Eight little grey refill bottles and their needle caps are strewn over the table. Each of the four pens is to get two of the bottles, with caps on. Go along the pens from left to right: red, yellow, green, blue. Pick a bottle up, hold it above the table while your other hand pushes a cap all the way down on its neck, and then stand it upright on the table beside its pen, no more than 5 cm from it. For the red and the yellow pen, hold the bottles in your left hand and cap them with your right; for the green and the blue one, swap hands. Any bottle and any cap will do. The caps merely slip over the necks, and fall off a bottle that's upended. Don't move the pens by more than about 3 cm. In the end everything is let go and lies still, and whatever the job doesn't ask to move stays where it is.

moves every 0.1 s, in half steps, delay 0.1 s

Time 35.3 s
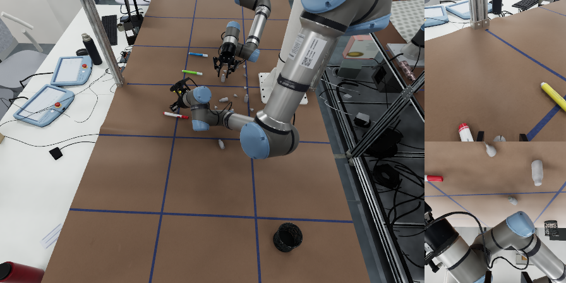C555 R512698484479526406598501478040 L447740477448570549568500573047

L499484498
L499490498
L499494498
L499496498
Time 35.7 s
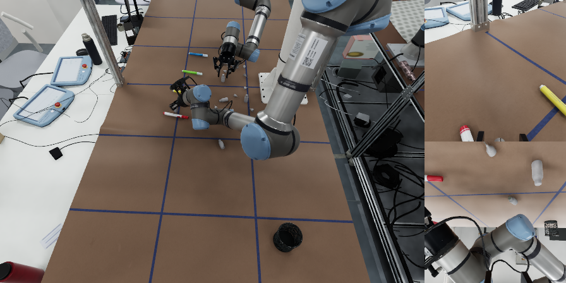C555 R512698484479526406598501478040 L447738477448570549568500573047

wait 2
L521506495499506498500
L582522483496520498500
L670538466495542496500
L768546445495564496500
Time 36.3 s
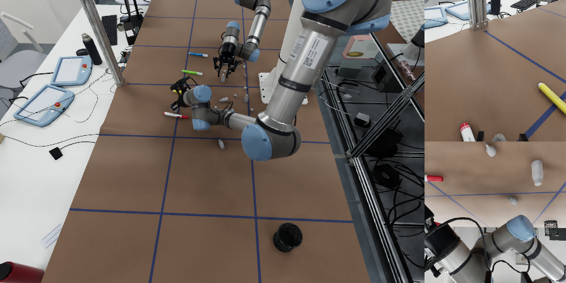C555 R512698484479526406598501478040 L450738475450571550570500571047

L737538453496556498500
L787524434498570497500
L717510450499552498500
L757492433502564499500
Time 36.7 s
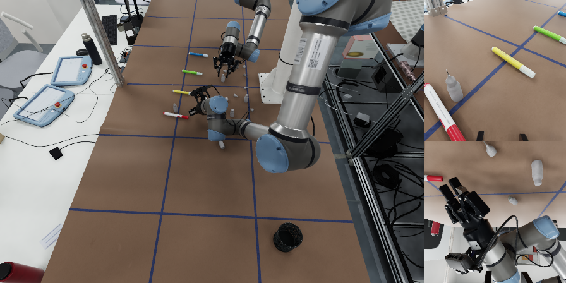C555 R512698484479526406598501478040 L479743469464572559586500552047

L778472423503570500500
L725472436503556500500
L717460435506556501500
L669460447506544501500
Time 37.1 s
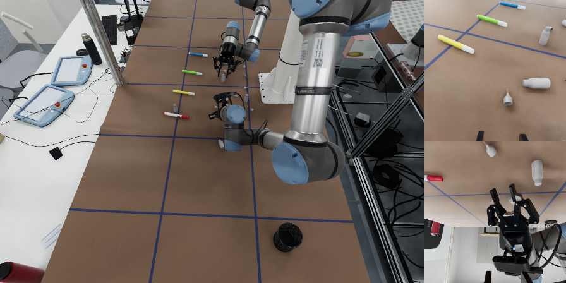C555 R512698484479526406598501478040 L509741461481572566596500528047

L621470462504532499500
L577480477503520500500
L542490487502510499500
L523496494
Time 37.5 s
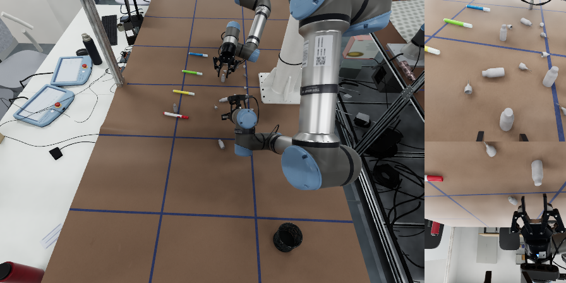C555 R512698484479526406598501478040 L525737456490571570599500514047

L512498499
L507500500
L506500501
hold
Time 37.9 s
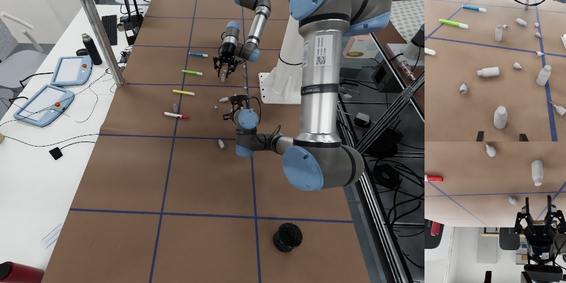C555 R512698484479526406598501478040 L527737455492571570599500512047

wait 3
R501502502
R503508500504500502500
R506518501511500505500
R511532502519500506500
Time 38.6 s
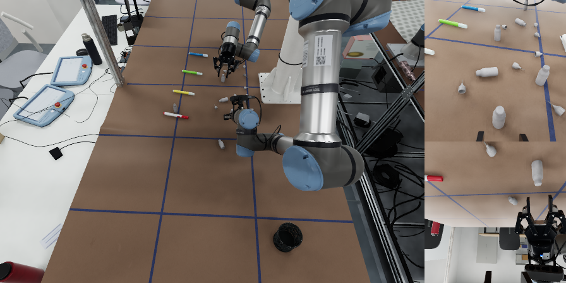C555 R512698484478526406598502478040 L528737455492571570599499512047

R518546504527498507500
R524560510534496510500
R531572515543494511500
R536582523549490514500
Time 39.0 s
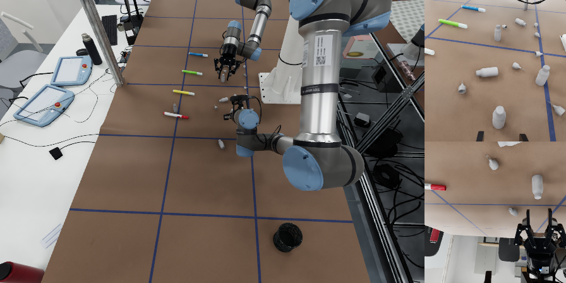C555 R513703484478535409598507479040 L528737455492571570599499512047

R543590533556486516500
R552596544561484516500
R559598558566480517500
R566600571568476515500
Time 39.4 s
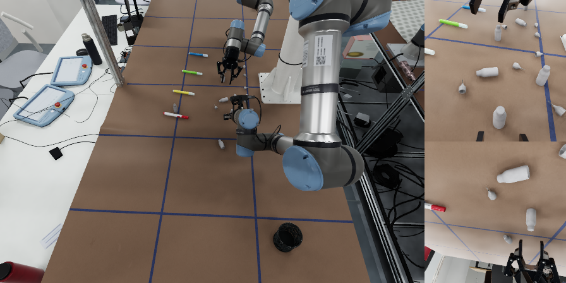C555 R518713488479553418598517486040 L528737455492571570599499512047

R572600586571472516500
R577596600571468513500
R580590615573466512500
R583582625573464509500
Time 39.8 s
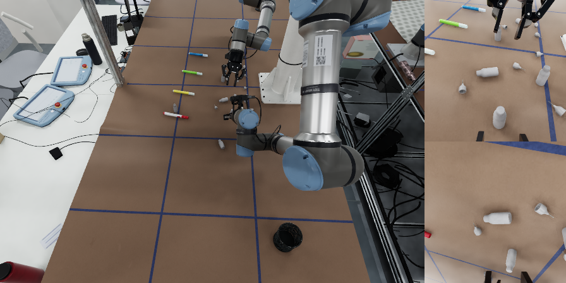C555 R526725497483574435597525503040 L528737455492571570599499512047

R585574636572462505500
R584562644571460503500
R585552649567458501500
R583540652563458499500
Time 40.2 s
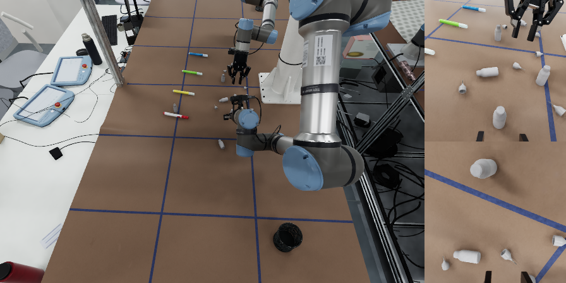C555 R535734513489590458594524526040 L528737455492571570599499512047

R580530649559460497500
R575522646555462495500
R568514636549466492500
R560506622541470492500
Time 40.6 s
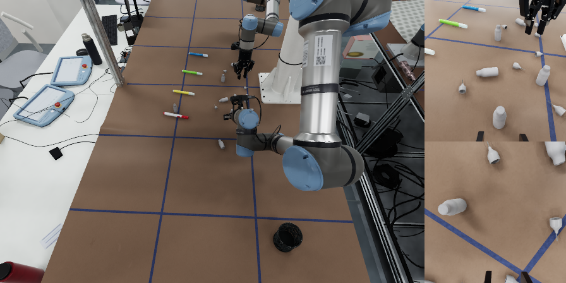C555 R545739530495598480588514546040 L528737455492571570599499512047

R552502606536474492500
R542498586528480495500
R530498562521484495500
R521498539513490498500
